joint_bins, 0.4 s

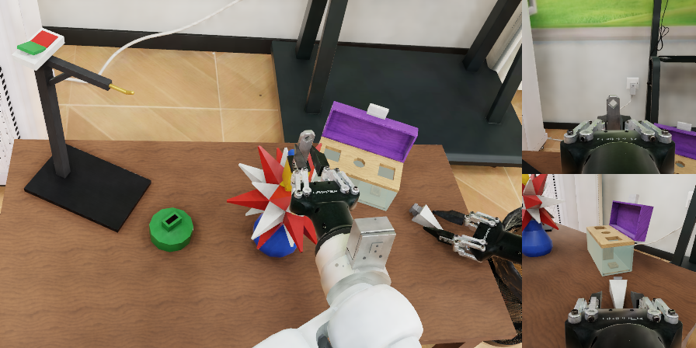R joints -22 29 -66 58 76 38 -39, 509 -344 291, 63 70 -35, 74 -67 0, 44. L joints 54 -79 31 -114 -25 23 -73, 489 -27 533, 98 5 -17, 5 -100 1, 20. Camera 3 199 1130, 58 -21 -79, -13 -98 16

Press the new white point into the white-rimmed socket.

124 132 137 126 122 124 129 111 128 128 128 128 128 128 128 0
